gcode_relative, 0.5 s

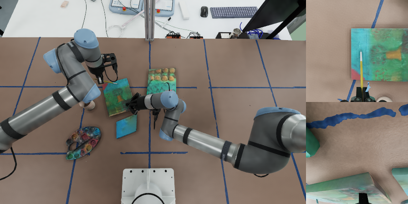R 465 123 34, 14 74 -66, -98 18 0, 0. L 585 268 109, -3 13 -99, -96 -30 -1, 5. Camera 194 -4 829, 34 -2 -94, -1 -100 2

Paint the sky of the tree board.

T1 G91 G1 X0.0 Y0.0 Z0.0 A0.0 B0.0 C0.0 S0.2
T2 G91 G1 X-6.4 Y22.7 Z-0.4 A0.0 B0.0 C0.0 S0.0
